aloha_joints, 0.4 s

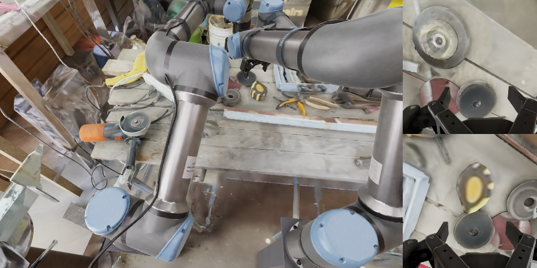R joints -65 -120 -89 -57 90 175, 667 -109 84, 6 3 -100, -50 87 0, 88. L joints -102 -148 -37 -88 88 -43, 787 -40 86, -6 -4 -100, 50 -87 0, 88. Camera -111 -4 765, 54 11 -83, 12 -99 -6
[-1.781, -2.589, -0.647, -1.534, 1.529, -0.746, 1.00, -1.129, -2.101, -1.551, -0.997, 1.575, 3.046, 1.00]

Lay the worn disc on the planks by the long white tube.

[-1.781, -2.577, -0.757, -1.428, 1.526, -0.832, 0.34, -1.141, -2.164, -1.555, -0.930, 1.581, 2.952, 0.80]
